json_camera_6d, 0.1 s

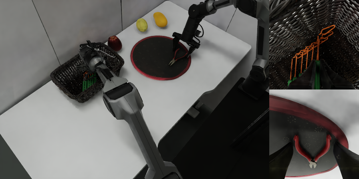R 236 -189 1105, -21 74 63, 79 51 -34, 73. L -185 -91 1010, -7 19 98, 99 -13 10, 7. Camera 839, 1 -55 -84
{"right": {"position": [0.236, -0.189, 1.105], "rotation": [0.578, -0.428, 0.695, 0.788, 0.512, -0.341], "gripper": 0.073}, "left": {"position": [-0.185, -0.091, 1.010], "rotation": [-0.147, -0.973, 0.180, 0.986, -0.131, 0.100], "gripper": 0.007}}

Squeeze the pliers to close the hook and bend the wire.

{"right": {"position": [0.237, -0.189, 1.105], "rotation": [0.577, -0.428, 0.695, 0.789, 0.512, -0.340], "gripper": 0.073}, "left": {"position": [-0.180, -0.086, 1.016], "rotation": [-0.154, -0.970, 0.189, 0.987, -0.141, 0.082], "gripper": 0.000}}
